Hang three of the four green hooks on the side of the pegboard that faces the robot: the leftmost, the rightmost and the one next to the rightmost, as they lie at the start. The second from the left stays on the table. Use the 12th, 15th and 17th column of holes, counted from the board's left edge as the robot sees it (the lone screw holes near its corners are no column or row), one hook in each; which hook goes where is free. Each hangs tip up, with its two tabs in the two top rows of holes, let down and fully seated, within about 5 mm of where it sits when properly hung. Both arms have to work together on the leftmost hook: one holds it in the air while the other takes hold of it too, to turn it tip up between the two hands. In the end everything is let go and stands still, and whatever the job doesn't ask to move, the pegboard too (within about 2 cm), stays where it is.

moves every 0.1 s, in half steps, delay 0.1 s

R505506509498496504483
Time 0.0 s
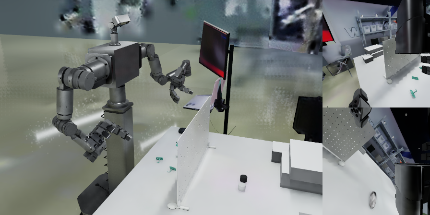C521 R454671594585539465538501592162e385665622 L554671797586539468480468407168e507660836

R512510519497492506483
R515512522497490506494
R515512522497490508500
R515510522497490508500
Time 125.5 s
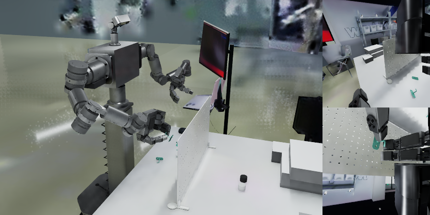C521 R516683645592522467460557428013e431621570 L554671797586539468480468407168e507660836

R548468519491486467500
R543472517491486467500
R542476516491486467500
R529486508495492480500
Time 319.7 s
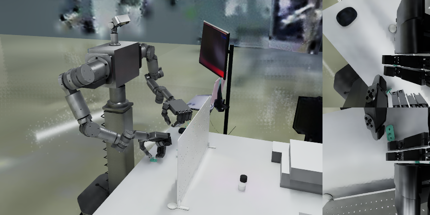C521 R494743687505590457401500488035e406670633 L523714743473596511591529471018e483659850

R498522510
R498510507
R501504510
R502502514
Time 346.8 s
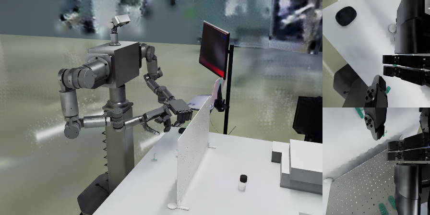C521 R504702689544586473412547506035e388667640 L524714743473596510591529471021e481660850

R479512522493486510500e501496518
R478514518491486511500e502496517
R480518513491490511500e501496516
R480518508491492511500e501496516
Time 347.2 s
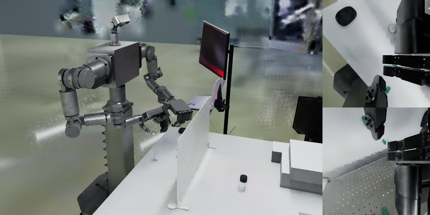C521 R500705692539588471408539495035e388666643 L524714743473596510591529471021e481660850

R479520504491492514500e501496516
R479520498491494514500e501496513
R480518494491496511500e501496513
R482518492493496512500e501496513
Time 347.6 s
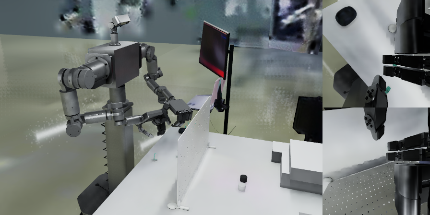C521 R495710693532589467405529488035e388666646 L524714743473596510591529471021e481660850

R480518491491498514500e501496513
R483514488491500511500e500496511
R483514488494500511500e501496510
R485512487494502511500e503496509
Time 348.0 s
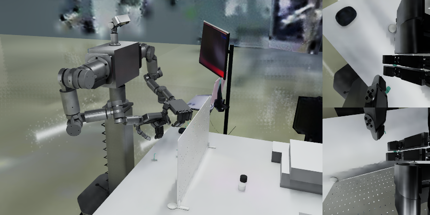C521 R491713690523590462403519485035e388665648 L524714743473596510591529471021e481660850

R488510487493502510500e501498507
R489508488494502508500e501498507
R490508490496502507500e501498507
R492506491496500507500e503498506
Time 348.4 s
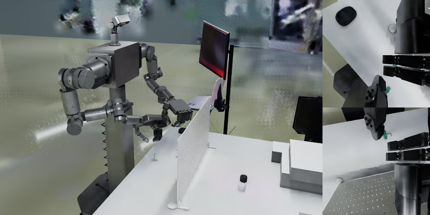C521 R489715687516589458402512487035e388664650 L524714743473596510591529471021e481660850

R493504493497500506500e501498504
R497502494e500498503
R497502497e499500501
Re500500500
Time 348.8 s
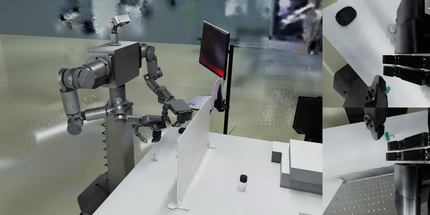C521 R488716686514589457401509486035e388664650 L524714743473596510591529471021e481660850

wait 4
R504508510
R506514519
R506516521500500503500
R508516520
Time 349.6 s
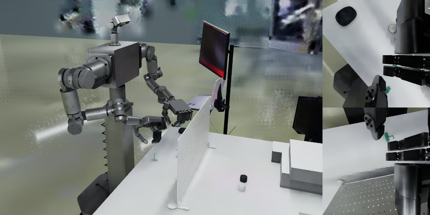C521 R488719689513589457401508487035e389664652 L524714743473596510591529471021e481660850

R509516522
R505512514
R502512514e507506490
R505516517e510506490
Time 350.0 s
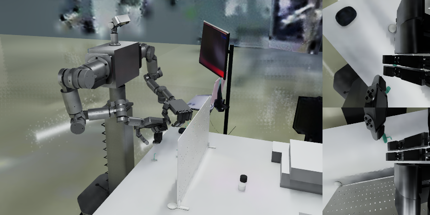C521 R490721692512589457401508487035e391663653 L524714743473596510591529471021e481660850

R506520519
R508518520
R508518520
R504512513
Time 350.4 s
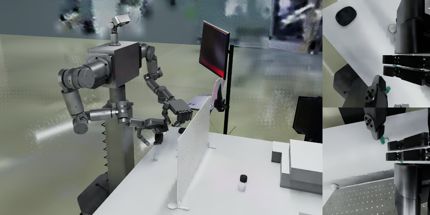C521 R491725696512589457401507487035e394664652 L524714743473596510591529471021e481660850

R504514513
R507518516499498501500e517506489
R505522517e520508487
R508520514
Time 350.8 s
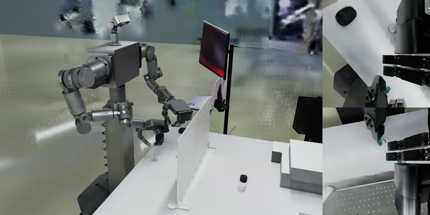C521 R492729700512590457401507487035e396665652 L524714743473596510591529471021e481660850

R507520516
R505514511
R504516507
R504522507501498501500
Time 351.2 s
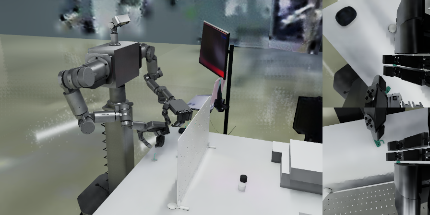C521 R493733702512589457401507487035e400665651 L524714743473596510591529471021e481660850

R505524509
R507520507
R504518507
R503516506
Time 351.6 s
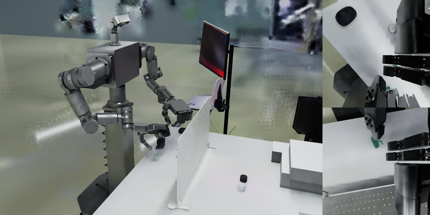C521 R494738704512590457401506486035e404666650 L524714743473596510591529471021e481660850

R503514503
R503512500
R501512499499498501500
R500512497e512506481
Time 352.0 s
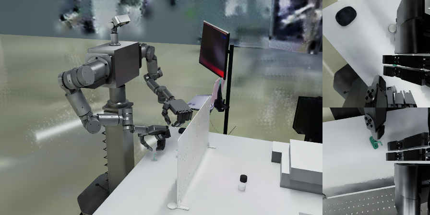C521 R495740704512590457401506485035e406666649 L524714743473596510591529471021e481660850

R502510496e511508479
R502510496
R500510497
R500508497
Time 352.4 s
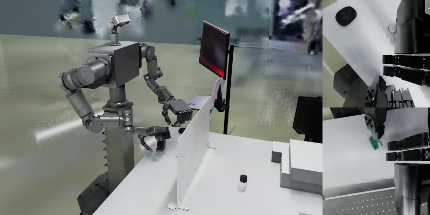C521 R495742705512590457401505485035e408667646 L524714743473596510591529471021e481660850

R502508496
R500508497
R501506499
R501504499
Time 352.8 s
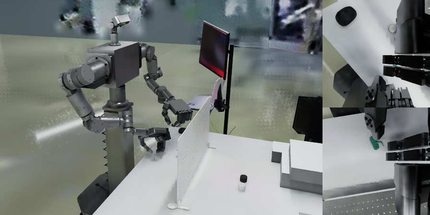C521 R495744704512590457401505485035e409667645 L524714743473596510591529471021e481660850

R501504499
R499504499501498501500
R499504499
R500506497
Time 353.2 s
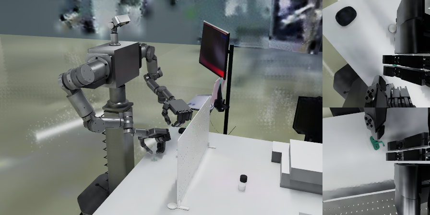C521 R495745704511590458401505484035e410668644 L524714743473596510591529471021e481660850

R501506499
R501506499
R501504499
R500504497
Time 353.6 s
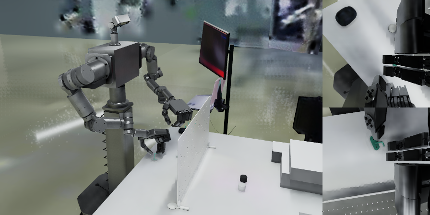C521 R495746704511590458401505484035e411668643 L524714743473596510591529471021e481660850

R500504497
R501504499
hold
hold
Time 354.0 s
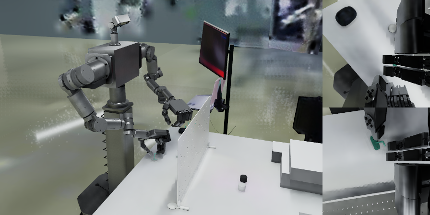C521 R495746704511590458401505484035e411668642 L524714743473596510591529471021e481660850

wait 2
R499502499500500500494
R500504497500500500494
R502506496
R502504496
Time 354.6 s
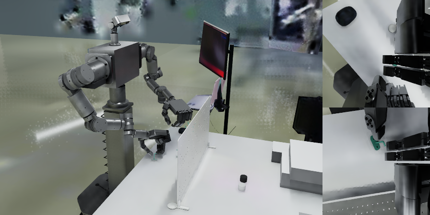C521 R495747703511590458401505484030e412668641 L524714743473596510591529471021e481660850

R500504497
R500504497
R500504497e497498508
R501504499e498498510
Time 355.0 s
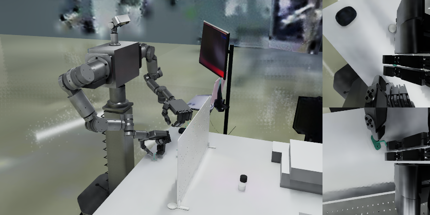C521 R495748702513589457402506482030e412668641 L524714743473596510591529471021e481660850

R500504500
R500504497
R500504497
R500504497
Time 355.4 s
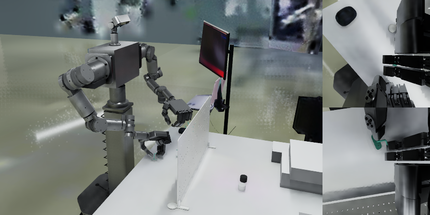C521 R495748702511590458401505484030e413668641 L524714743473596510591529471021e481660850

R500502497500500500490
R500502497500500500490
hold
hold
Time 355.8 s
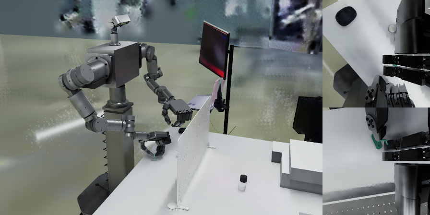C521 R495749702512590458401505484021e413668641 L524714743473596510591529471021e481660850

hold
hold
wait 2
R500500500500500500491
R500500500500500500491
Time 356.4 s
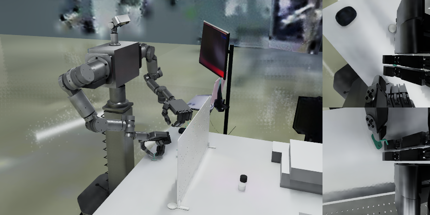C521 R495749702512590458401505484016e413668641 L524714743473596510591529471021e481660850

hold
hold
hold
hold
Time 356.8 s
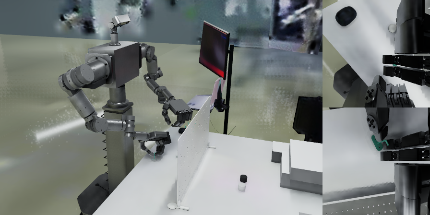C521 R495749702512590458401505484013e411668642 L524714743473596510591529471021e481660850

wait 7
R498498489500512500500
R494494479499526501500
R491496487500520503500
R490496490501516501500
R494498476501522501500
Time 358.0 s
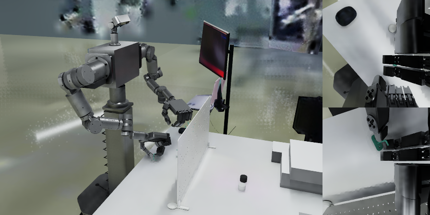C521 R495748697505589455400505498012e406667647 L524714743473596510591529471021e481660850

R491500476501524501500
R492500486501514501500
R492500486501512501500
R494498476500516500500
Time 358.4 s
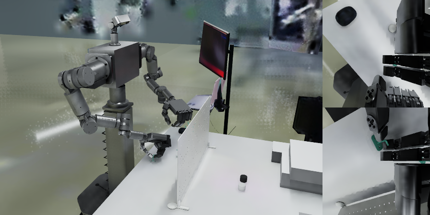C521 R494748692499590456401504512012e401665651 L524714743473596510591529471021e481660850

R490500474500518500500
R491500476501518501500
R493500484501510501500
R493500484500510500500
